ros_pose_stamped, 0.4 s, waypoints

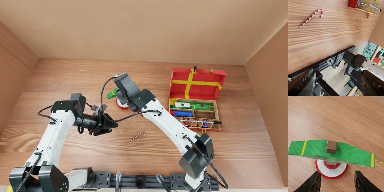R 401 89 226, 60 34 -73, 52 -85 4, 40. L 218 134 202, -4 -78 -62, 23 -61 76, 46. Camera 54 -19 862, 45 2 -89, 3 -100 -1
right_pose: {position: {x: 0.4015, y: 0.0885, z: 0.2261}, orientation: {x: -0.893, y: -0.260, z: -0.358, w: 0.084}}
right_gripper: {position: 0.0397}
left_pose: {position: {x: 0.2179, y: 0.1337, z: 0.2020}, orientation: {x: 0.895, y: 0.094, z: -0.070, w: 0.431}}
left_gripper: {position: 0.0456}

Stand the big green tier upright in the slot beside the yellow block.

right_pose: {position: {x: 0.4046, y: 0.1044, z: 0.2342}, orientation: {x: -0.900, y: -0.196, z: -0.381, w: 0.083}}
right_gripper: {position: 0.0409}
left_pose: {position: {x: 0.2180, y: 0.1338, z: 0.2019}, orientation: {x: 0.895, y: 0.093, z: -0.069, w: 0.430}}
left_gripper: {position: 0.0463}
